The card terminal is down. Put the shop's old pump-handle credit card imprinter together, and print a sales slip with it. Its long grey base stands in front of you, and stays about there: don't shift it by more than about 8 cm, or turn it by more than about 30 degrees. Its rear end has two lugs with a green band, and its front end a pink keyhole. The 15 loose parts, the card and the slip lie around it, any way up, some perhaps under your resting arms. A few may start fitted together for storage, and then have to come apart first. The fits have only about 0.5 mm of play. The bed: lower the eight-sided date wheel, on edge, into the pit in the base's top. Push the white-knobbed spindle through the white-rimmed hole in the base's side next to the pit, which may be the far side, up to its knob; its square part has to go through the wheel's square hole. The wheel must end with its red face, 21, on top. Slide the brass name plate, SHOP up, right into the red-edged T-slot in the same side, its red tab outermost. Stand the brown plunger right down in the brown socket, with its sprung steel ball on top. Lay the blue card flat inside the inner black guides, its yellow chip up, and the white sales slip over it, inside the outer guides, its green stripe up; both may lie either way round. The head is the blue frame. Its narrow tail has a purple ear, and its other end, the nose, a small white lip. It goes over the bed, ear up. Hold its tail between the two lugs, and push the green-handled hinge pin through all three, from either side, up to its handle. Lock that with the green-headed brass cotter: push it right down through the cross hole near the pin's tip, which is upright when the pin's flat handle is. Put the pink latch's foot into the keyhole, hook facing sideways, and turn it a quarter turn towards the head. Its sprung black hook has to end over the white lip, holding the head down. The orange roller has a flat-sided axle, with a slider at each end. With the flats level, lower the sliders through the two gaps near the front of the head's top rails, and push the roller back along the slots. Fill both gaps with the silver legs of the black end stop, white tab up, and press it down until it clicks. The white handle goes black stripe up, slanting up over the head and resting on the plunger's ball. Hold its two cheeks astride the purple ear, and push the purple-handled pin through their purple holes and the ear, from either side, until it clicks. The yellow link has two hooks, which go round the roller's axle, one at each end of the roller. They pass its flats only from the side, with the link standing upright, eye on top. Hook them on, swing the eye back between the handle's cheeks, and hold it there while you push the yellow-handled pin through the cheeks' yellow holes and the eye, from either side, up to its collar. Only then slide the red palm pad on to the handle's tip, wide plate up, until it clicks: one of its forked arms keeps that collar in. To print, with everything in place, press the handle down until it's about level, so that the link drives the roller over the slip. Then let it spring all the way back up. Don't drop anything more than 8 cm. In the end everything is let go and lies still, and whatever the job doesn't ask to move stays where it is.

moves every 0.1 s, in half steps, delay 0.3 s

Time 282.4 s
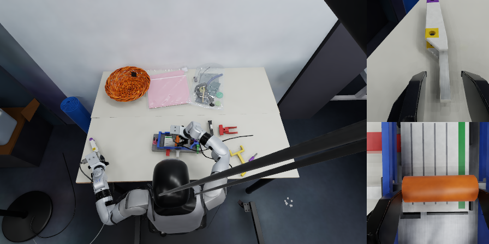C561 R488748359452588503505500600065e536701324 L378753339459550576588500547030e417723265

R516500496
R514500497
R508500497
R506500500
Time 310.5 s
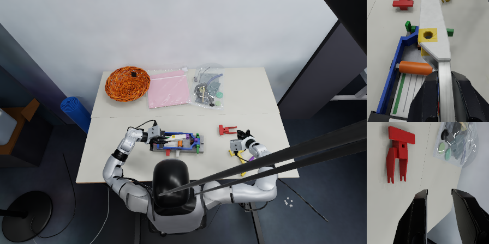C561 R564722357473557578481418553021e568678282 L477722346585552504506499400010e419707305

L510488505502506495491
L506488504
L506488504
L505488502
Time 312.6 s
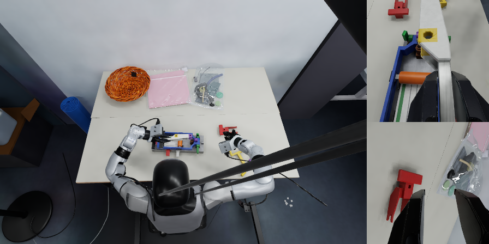C561 R543731356456566561460425553026e568679290 L480720347586550500500500400010e421707307

R428528478497470499500
R451522484497480499500
R452520479498480501500
R442520475499478503500
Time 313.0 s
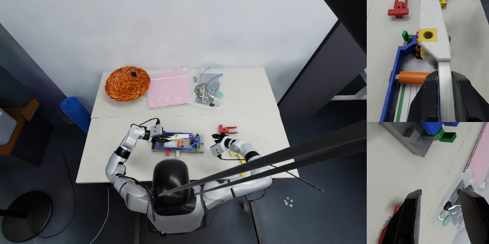C561 R532735354448567552452426547032e567680294 L480720347586550500500500400010e421707307

R427522469500472504500
R449516476501480502500
R449512476501482504500e500516511
R440510471503480508500e498520511
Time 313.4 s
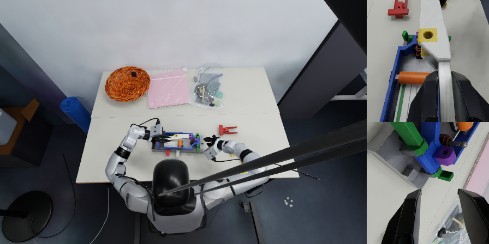C561 R521738351439566544448425541032e566682298 L480720347586550500500500400010e421707307

R422502469507476512500
R442492481510482509500
R444492476509484512508
R436490472510484515508
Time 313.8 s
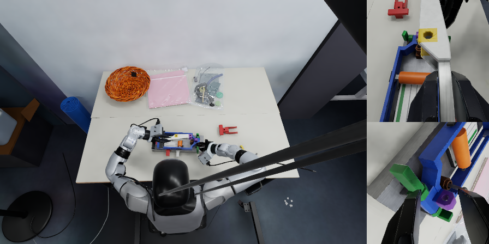C561 R511741346431563537448423536032e565685301 L480720347586550500500500400010e421707307

R425490464510480520500
R449492476509486512500
R451480478513492517500
R442468477516494526500
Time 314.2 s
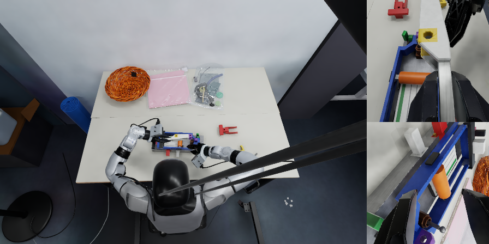C561 R499740341422554532453416529040e563687304 L480720347586550500500500400010e421707307

R446470475515494524500
R456460484518502525500
R464448490522508530500
R476442498525516533500
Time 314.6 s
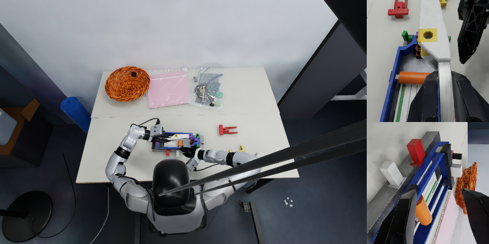C561 R490736338415541533464409522040e562690307 L480720347586550500500500400010e421707307

R492440507526520531500
R512444515525528527500
R523448517524530523500e513520478
R529460515519528516500e513516478
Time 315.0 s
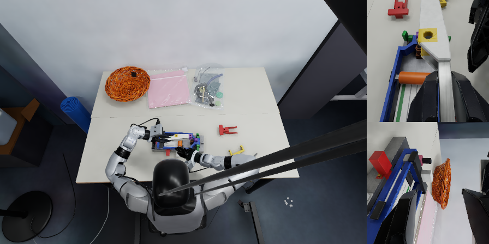C561 R487729338414521546483402513040e563693306 L480720347586550500500500400010e421707307

R526464512517520513500
R518470508516514509500
R516480503511512507500
R508484499508506504500
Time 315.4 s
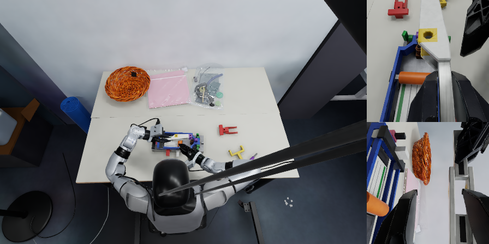C561 R492723341422507563496400506040e564696303 L480720347586550500500500400010e421707307

R508486497506504504500
R510488498505506502500
R512490498505508502500
R510490498505506502500
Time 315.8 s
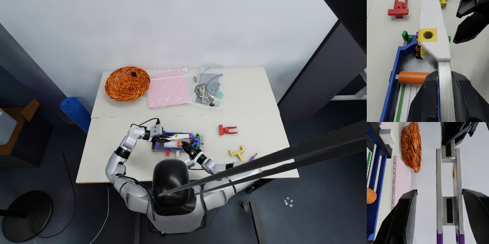C561 R495721343427502568499400502040e565697302 L480720347586550500500500400010e421707307

R506492498
R500494496
R498496494
R498496494
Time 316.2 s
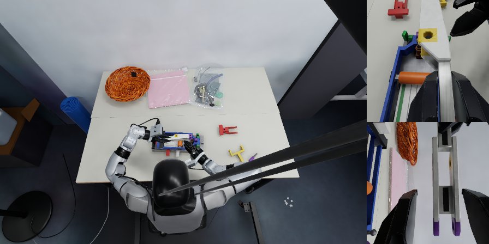C561 R497720344431500572500400500040e565697302 L480720347586550500500500400010e421707307

R498496494
R498496494
R495496493
R496496495
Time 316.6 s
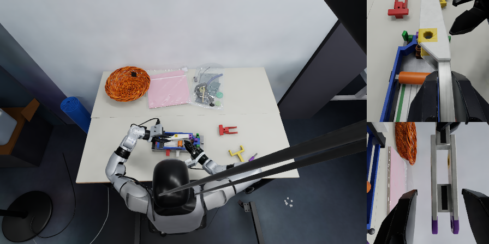C561 R497720344431500572500400500040e565697301 L480720347586550500500500400010e421707307

R497498497
hold
hold
R487496511501504502500
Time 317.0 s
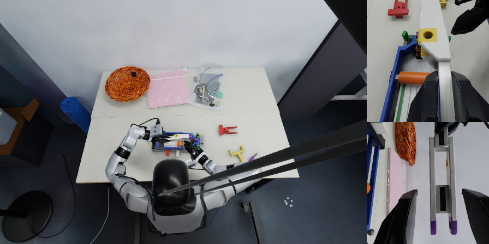C561 R497720343430500571500400500040e565697302 L480720347586550500500500400010e421707307

R478494521
R478492527500506500500
R485496529499506498500
R488500526499506498500
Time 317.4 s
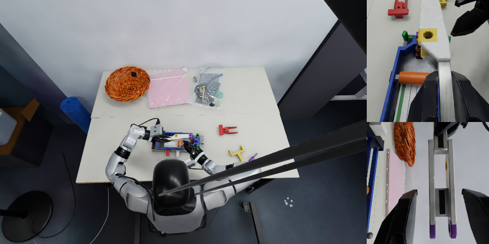C561 R494719344430498571501400499040e564698303 L480720347586550500500500400010e421707307

R489500521
R495500515
R495500515
R493500515
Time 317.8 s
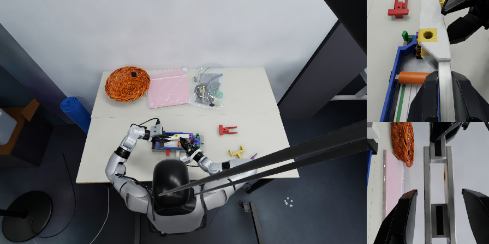C561 R491719347431499573501400499040e562700307 L480720347586550500500500400010e421707307

R490500519
R492498518
R494498513
R499498509
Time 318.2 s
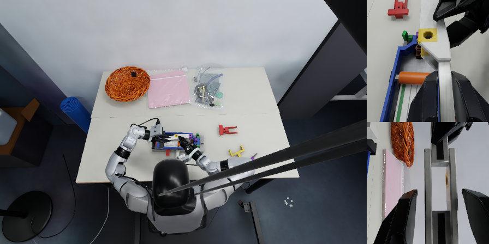C561 R490719349432499573500400499040e560701308 L480720347586550500500500400010e421707307

R500498506501502502474
R500498506501502502474
R500498504501502502486
R501500504498502501487
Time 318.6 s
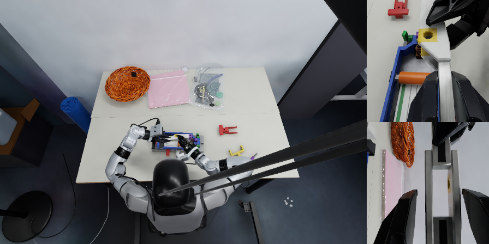C561 R489719350432499573500400499028e559701309 L480720347586550500500500400010e421707307

R501500504498502501487
R501498502500500500487
hold
hold
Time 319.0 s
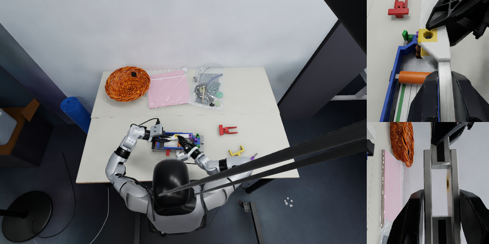C561 R489719350432499573501400499027e559702309 L480720347586550500501500400010e421707307

hold
hold
L502500499500500500514
L502500499500500500514
L500500500498500501510
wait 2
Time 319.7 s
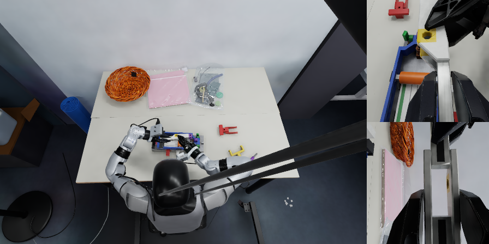C561 R489719351432499574500400499027e559702309 L480720347587550500500500400021e421707307

hold
hold
hold
hold
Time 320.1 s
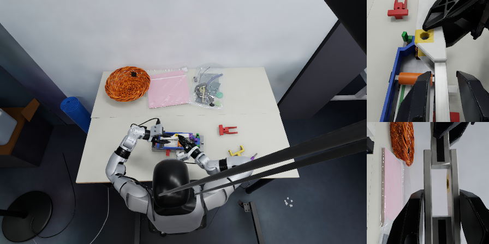C561 R489719351432499574500400499027e559701309 L480720347586550500500499400022e421707307

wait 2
R511474500494498502490 L481482501
R523450500488496507490 L463464499
R531432497478492510490 L453454500
R525428493469486516490 L455452500
R518438491471484515490 L464462501500500496500
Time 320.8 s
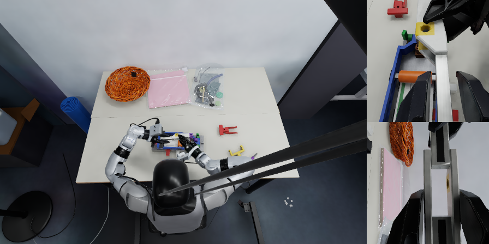C561 R493713352432501573501400502027e562695305 L476717347586551500500499400022e420704307

R516440492466482519490 L484480504502500482518
R522440496463484520490 L501494508503500469518
R525436499460484523490 L509498512503498461512
R523440498458482524490 L507498514504498460505
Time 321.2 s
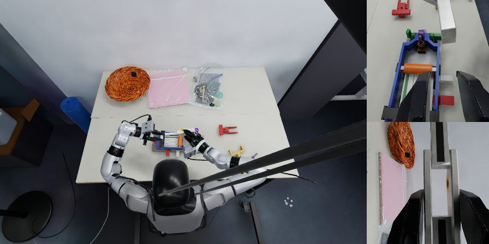C561 R497702350425508566506402519027e567684296 L471712347589546499500498400034e419704305

R522448501460482523490 L521500511505498473500
R520452503460484523490 L536504506503498484500
R518460504460484523490 L529502502502500493500
R517464505462486523490 L514504497
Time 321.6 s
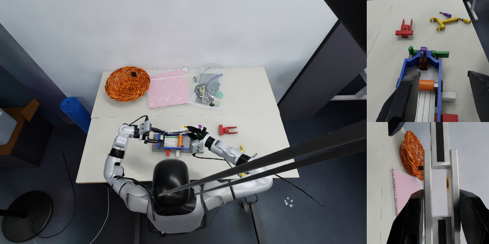C561 R501694349419514556512409540027e567679291 L473713349596529500500498400042e420708305

R512472504462486523490 L502504499
R508478505462486523490
R504488505460486525490
R502494506460486525490 L501502497
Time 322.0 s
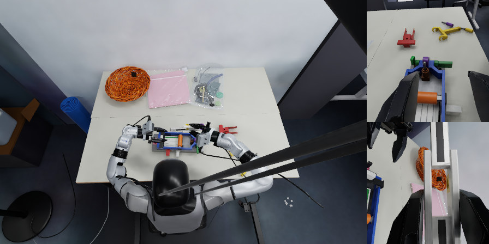C561 R503690349412518544515423562027e567679292 L477713349597526500501499400042e421710305

R500506504460486523490
R498514507459488522490
R495524508459488522490
R490530508459488522490
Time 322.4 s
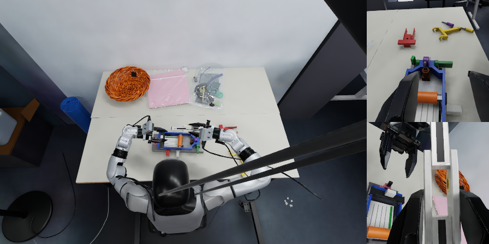C561 R502691348406516529515441580027e567682296 L477713349597526501501499400042e421710305

R486540507461488521490
R482546509461488521490e487552535
R477554508463488520490e483560534
R476552511465488521490
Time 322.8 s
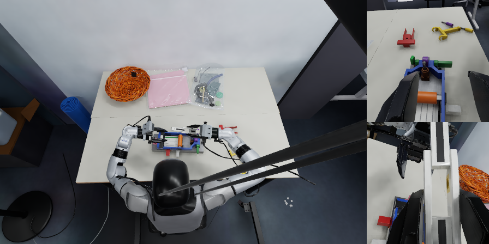C561 R498700347402512514510467594027e564689302 L477713349597526500501499400042e421710305

R485528512478494517490
R490530512481498511490
R488532509485498510490
R484536508485496510490
